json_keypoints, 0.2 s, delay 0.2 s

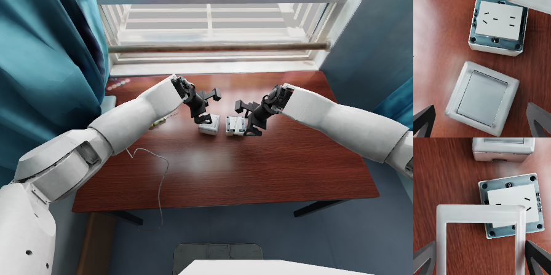R 610 -103 101, 6 40 -92, 98 -18 -2, 86. L 668 58 105, 9 -50 -86, -99 -14 -2, 89. Base. Head 0 61. Camera 158 61 824, 48 0 -88, 0 -100 0
{"right": {"points": [603.3, -150.9, 211.1, 557.8, -93.8, 102.1, 662.3, -112.4, 100.4]}, "left": {"points": [657.5, 118.3, 208.1, 614.3, 50.5, 103.7, 722.2, 66.2, 105.8]}, "base": [0.0, 0.0, 0.000], "head": [0.001, 1.072]}

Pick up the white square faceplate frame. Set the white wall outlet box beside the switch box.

{"right": {"points": [643.1, -135.3, 211.6, 597.6, -84.4, 102.0, 693.0, -89.7, 101.5]}, "left": {"points": [650.0, 156.4, 209.4, 609.1, 86.4, 105.2, 717.2, 106.9, 107.1]}, "base": [0.0, 0.0, 0.002], "head": [0.000, 1.074]}
